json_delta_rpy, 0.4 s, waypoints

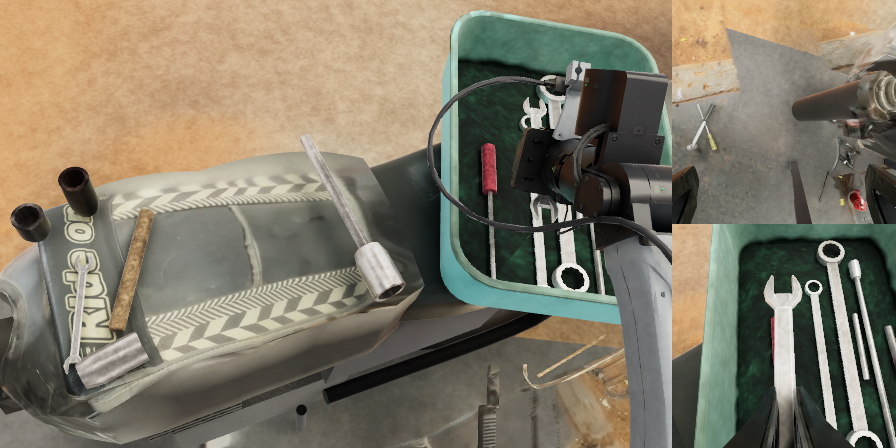R 371 -422 184, 62 -29 -73, -39 -92 3, 12. L 280 358 168, 46 1 -89, -1 -100 -2, 98. Camera 60 -7 752, 42 -24 -88, -26 -96 13

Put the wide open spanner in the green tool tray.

{"right": {"position": {"x": 11.0, "y": -32.1, "z": -49.6}, "rotation": {"roll": 1.5, "pitch": -0.4, "yaw": 2.1}, "grip": 0.00}, "left": {"position": {"x": 0.0, "y": -0.2, "z": 0.1}, "rotation": {"roll": -0.1, "pitch": 0.0, "yaw": 0.0}}}
